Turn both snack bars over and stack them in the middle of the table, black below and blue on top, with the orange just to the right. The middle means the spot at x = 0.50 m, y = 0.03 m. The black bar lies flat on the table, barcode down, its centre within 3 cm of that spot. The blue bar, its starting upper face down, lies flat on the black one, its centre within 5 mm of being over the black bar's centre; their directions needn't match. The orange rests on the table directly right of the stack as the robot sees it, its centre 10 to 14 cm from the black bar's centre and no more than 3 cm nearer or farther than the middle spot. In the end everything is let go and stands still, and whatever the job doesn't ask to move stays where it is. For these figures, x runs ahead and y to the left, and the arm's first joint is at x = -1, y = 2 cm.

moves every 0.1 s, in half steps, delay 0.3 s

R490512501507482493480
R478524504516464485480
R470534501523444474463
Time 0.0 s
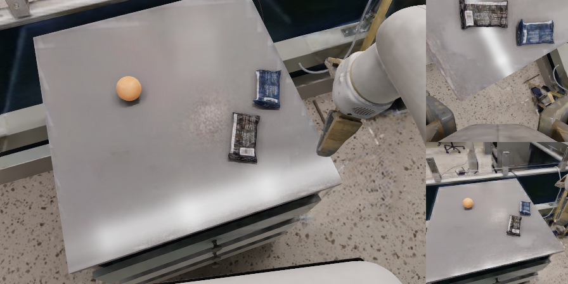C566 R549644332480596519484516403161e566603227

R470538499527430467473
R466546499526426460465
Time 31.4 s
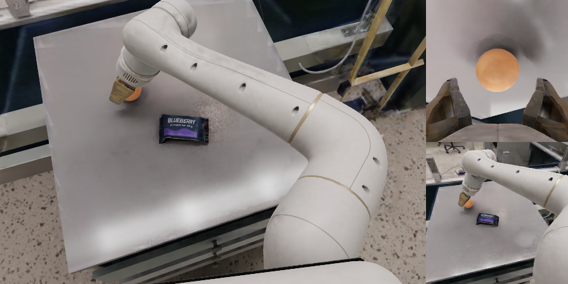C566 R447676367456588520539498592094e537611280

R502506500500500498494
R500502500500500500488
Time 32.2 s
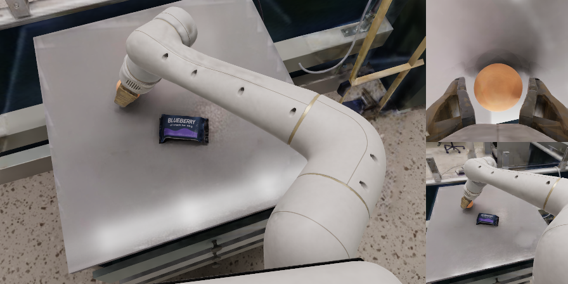C566 R447682367457588520539498592072e537612281

R500498500500500500488
R500500500500500500488
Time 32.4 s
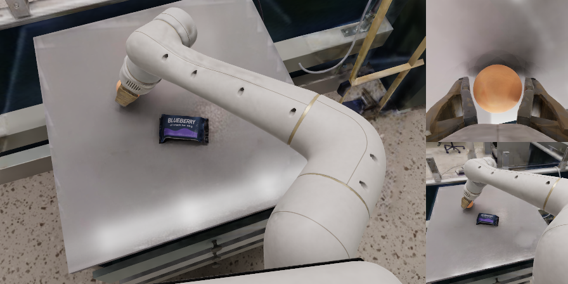C566 R447682367457588520539498592065e537612281

R500500500500500500488
R500500500500500500488
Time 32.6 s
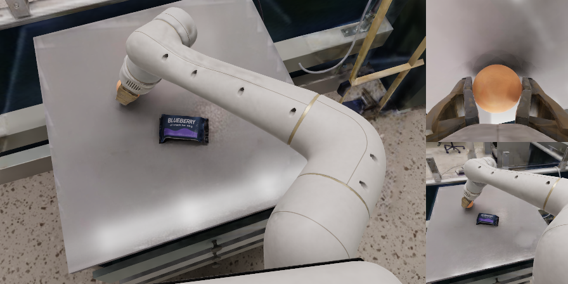C566 R447682367457588520539498592059e537612281

R500500500500500500494
R500500500500500500494
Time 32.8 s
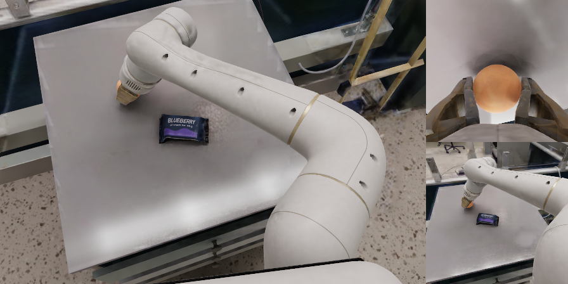C566 R447682367457588520539498592057e537612281

R513476495500500500494
R525452490500500500504
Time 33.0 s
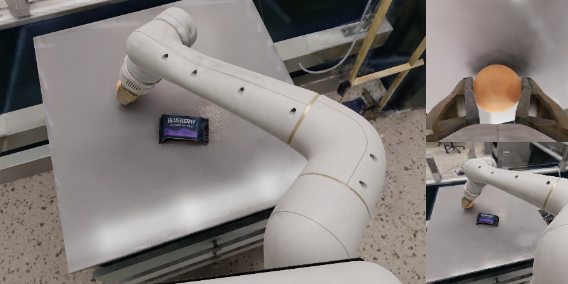C566 R447682367457588520539498592057e537612281

R560436482
R591436473
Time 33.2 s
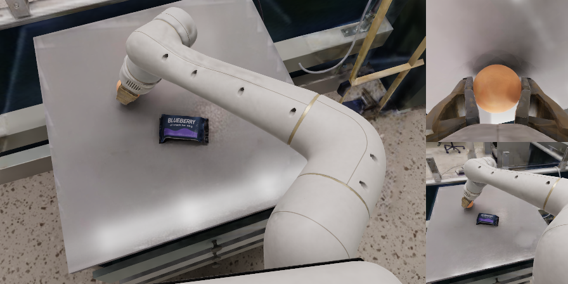C566 R447681366457588519539498592057e538611280

R616450465
R619464460
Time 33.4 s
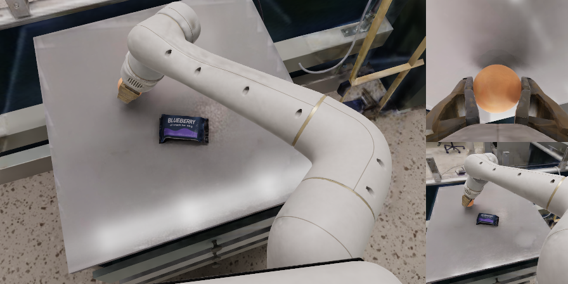C566 R452675365457588519538499592057e541610277

R623482458
R623492460
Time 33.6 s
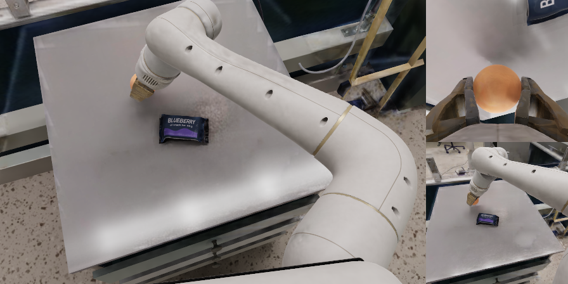C566 R460671362457588520538498592057e545608272

R623508460
R623516458
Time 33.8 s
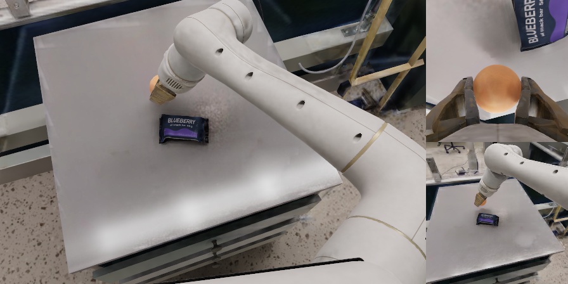C566 R475668357457588520538498592057e552606262

R610530463
R598540468
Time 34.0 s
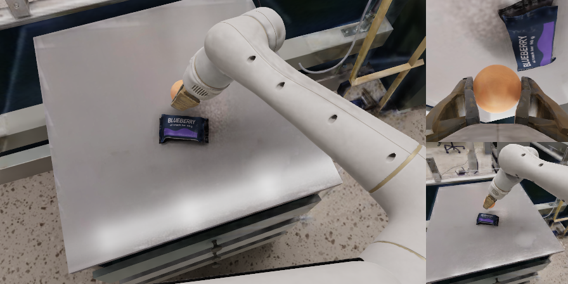C566 R487669353457588520538498592057e557605254

R567546477
R548546483
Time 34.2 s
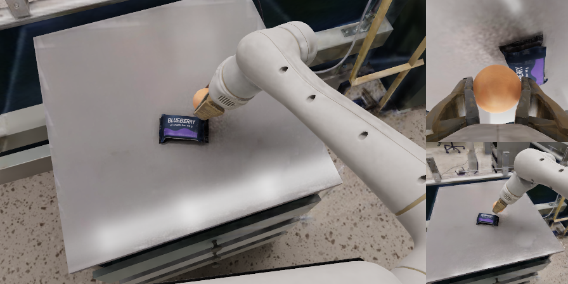C566 R499671349457588520538498592057e561605248

R523536490
R513528495
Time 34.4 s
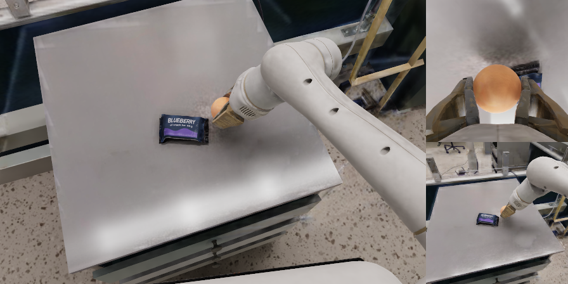C566 R507676347457588520539498592057e563604244

R502514498
R502506498
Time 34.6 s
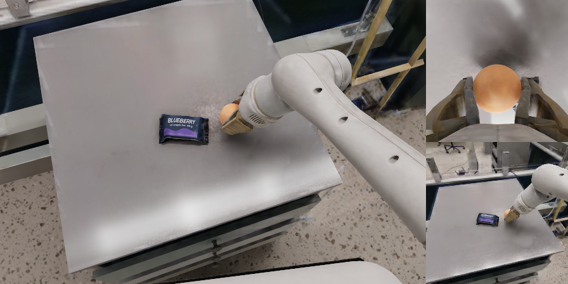C566 R509679346457588520539498592057e563604242

hold
hold
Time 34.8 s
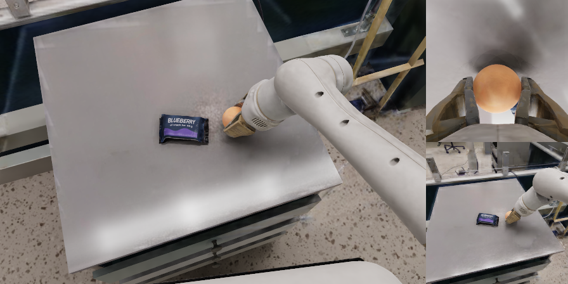C566 R510681346457588520539498592057e564605242

hold
R500502500500500500514
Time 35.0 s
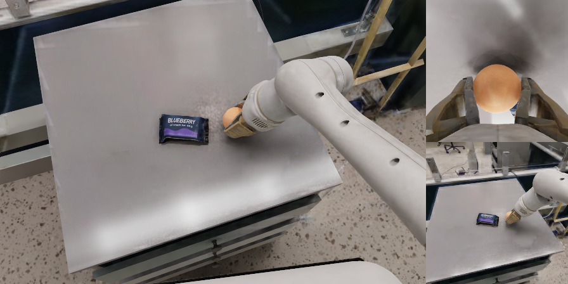C566 R510681345457588520539498592057e564605242

hold
hold
R500502500500500500491
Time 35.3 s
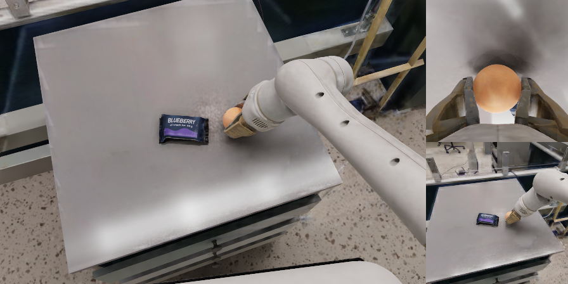C566 R510681345457588520539498592059e564605242

R500500500500500500491
R500500500500500500494
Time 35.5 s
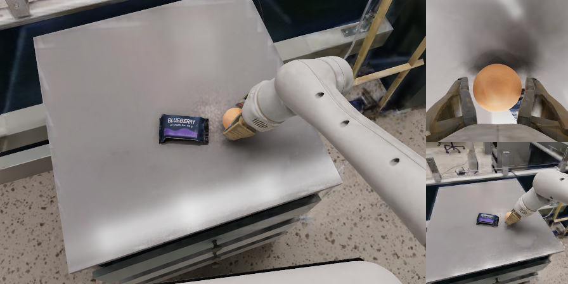C566 R510682345457588520539498592070e564605242

hold
hold
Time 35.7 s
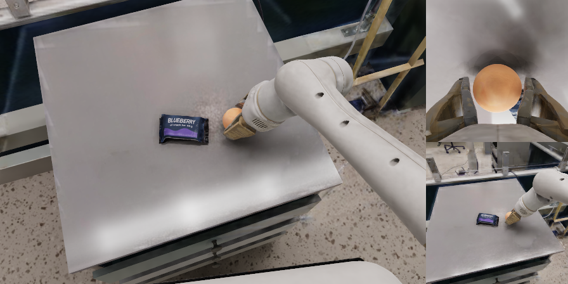C566 R510682345457588520539498592064e564605242

hold
R500500500500500500509
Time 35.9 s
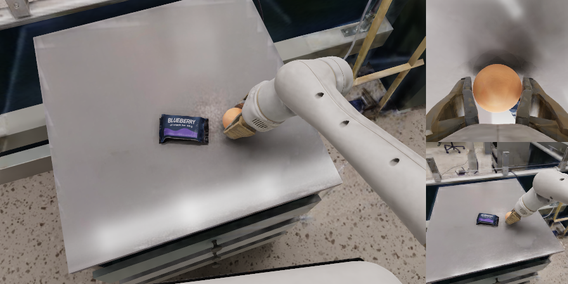C566 R510682345457588520539498592061e564605242

R500500500500500500509
R500486500500500500519
R502474498500500500514
R504450498500500500508
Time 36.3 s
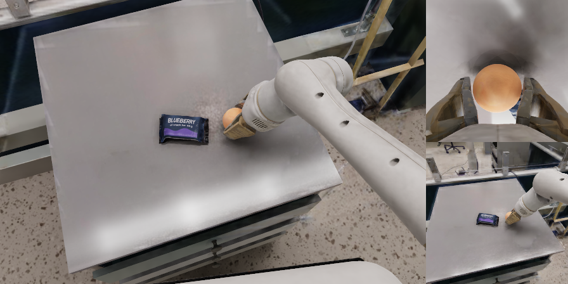C566 R510682345457588520539498592066e564605242

R506434499
R506424501
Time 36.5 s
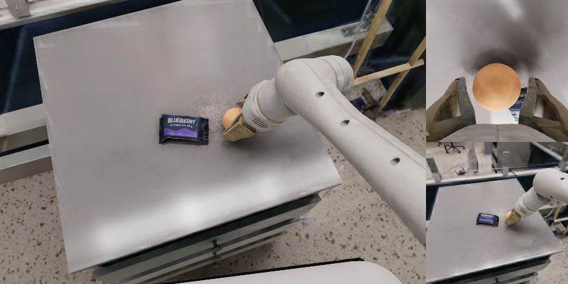C566 R510680345457588520539498592078e564605242

R506422499
R506432499
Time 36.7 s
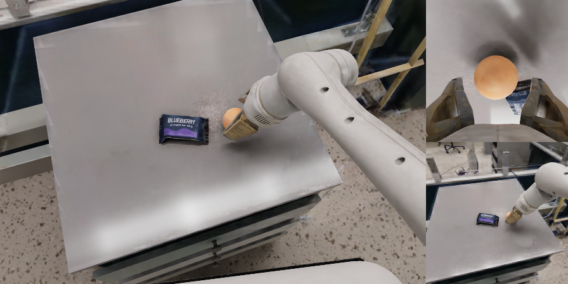C566 R511675345457588519539499592083e564604241

R504446500
R502472500
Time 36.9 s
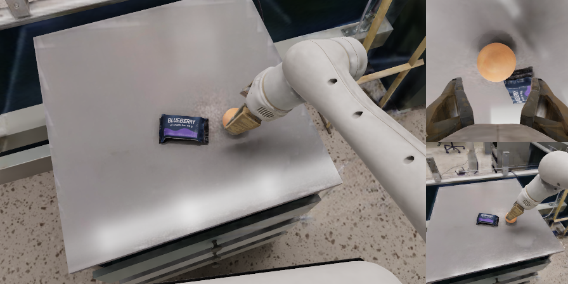C566 R511668345457588519539499592083e563604240

R500488500
hold
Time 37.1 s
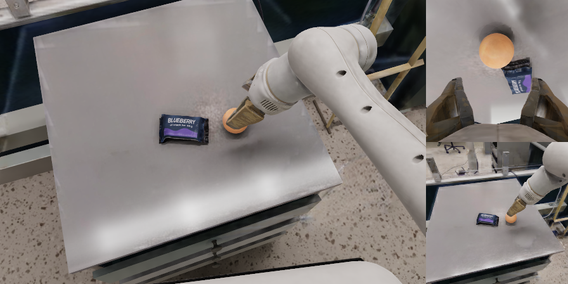C566 R512661344457588520539498592083e563603240

hold
hold
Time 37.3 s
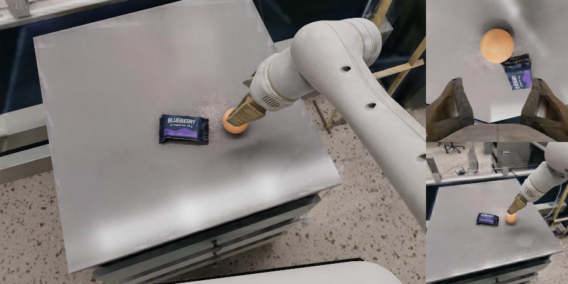C566 R512660344457588520539498592083e563603240

hold
hold
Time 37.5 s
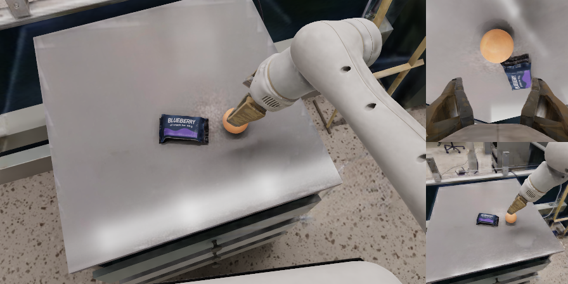C566 R512660344457588520539498592083e563603239

hold
hold
